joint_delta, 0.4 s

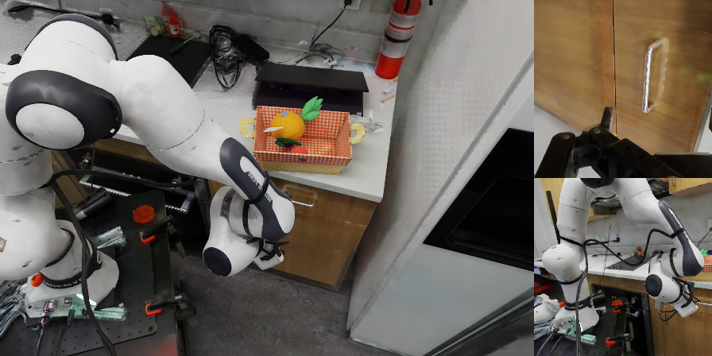R joints 4 22 -11 -140 119 131 -78, 539 57 137, 60 57 -56, 30 49 82, 88. Camera 352 -452 985, 15 59 -79, 97 -25 0

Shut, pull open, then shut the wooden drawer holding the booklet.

R501505499504500499499501
